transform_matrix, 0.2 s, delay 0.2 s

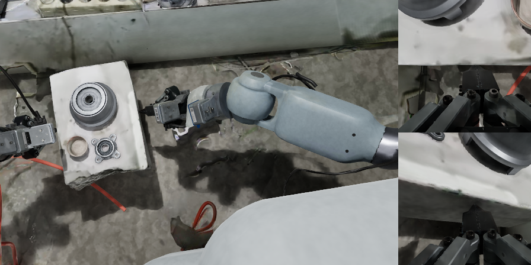R 416 157 211, 22 78 -59, 89 9 45, 0. L 401 362 210, 34 -35 -87, -94 -6 -34, 0. Camera 96 70 1184, 25 -4 -97, -15 -99 0
right matrix: -0.404 0.889 0.218 0.416 0.619 0.090 0.780 0.157 0.673 0.450 -0.587 0.211; gripper: 0.000
left matrix: -0.063 -0.939 0.339 0.401 -0.936 -0.062 -0.346 0.362 0.346 -0.339 -0.875 0.210; gripper: 0.000

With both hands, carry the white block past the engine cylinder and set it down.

right matrix: -0.438 0.872 0.217 0.402 0.558 0.074 0.827 0.123 0.705 0.483 -0.519 0.271
left matrix: -0.143 -0.930 0.340 0.401 -0.884 -0.035 -0.466 0.243 0.445 -0.367 -0.817 0.251
